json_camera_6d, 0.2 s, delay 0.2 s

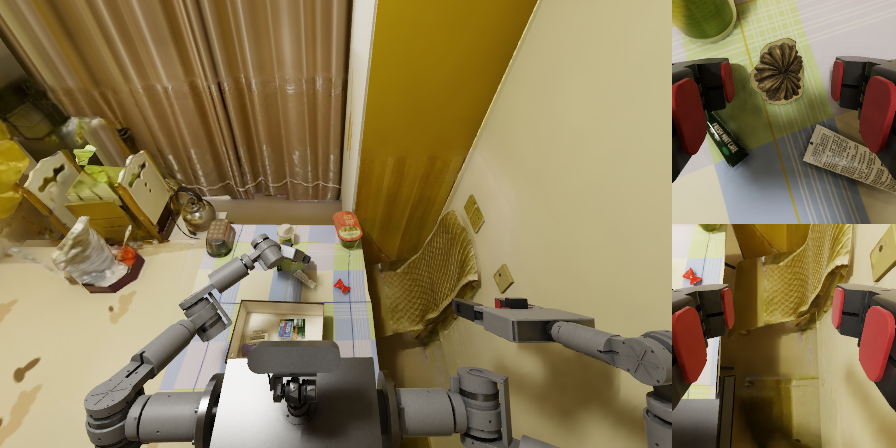R 416 237 864, -5 10 99, 100 1 5, 106. L -196 161 1442, 14 23 96, 93 29 -21, 106. Camera 1695, 3 -66 -75
{"right": {"position": [0.416, 0.237, 0.864], "rotation": [0.009, -0.995, 0.099, 0.999, 0.014, 0.045], "gripper": 0.106}, "left": {"position": [-0.196, 0.161, 1.442], "rotation": [0.331, -0.928, 0.170, 0.933, 0.294, -0.209], "gripper": 0.106}}

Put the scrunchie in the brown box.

{"right": {"position": [0.416, 0.237, 0.864], "rotation": [0.009, -0.995, 0.100, 0.999, 0.013, 0.045], "gripper": 0.106}, "left": {"position": [-0.196, 0.161, 1.444], "rotation": [0.334, -0.929, 0.162, 0.932, 0.299, -0.206], "gripper": 0.101}}
